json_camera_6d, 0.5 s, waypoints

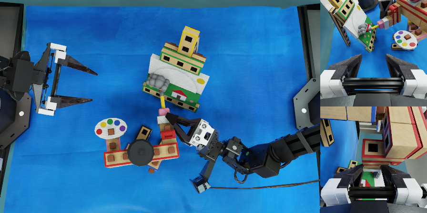R 27 33 670, -88 -48 6, 2 -16 -99, 38. L -164 -46 630, 92 17 34, -20 98 6, 55. Camera 770, 1 -23 -97
{"right": {"position": [0.027, 0.033, 0.670], "rotation": [-0.480, 0.865, -0.145, 0.018, -0.155, -0.988], "gripper": 0.038}, "left": {"position": [-0.164, -0.046, 0.630], "rotation": [0.323, 0.124, -0.938, -0.204, 0.977, 0.059], "gripper": 0.055}}

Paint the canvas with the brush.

{"right": {"position": [0.029, 0.028, 0.670], "rotation": [-0.492, 0.869, -0.047, 0.035, -0.035, -0.999], "gripper": 0.034}, "left": {"position": [-0.164, -0.046, 0.630], "rotation": [0.324, 0.127, -0.938, -0.206, 0.977, 0.061], "gripper": 0.055}}
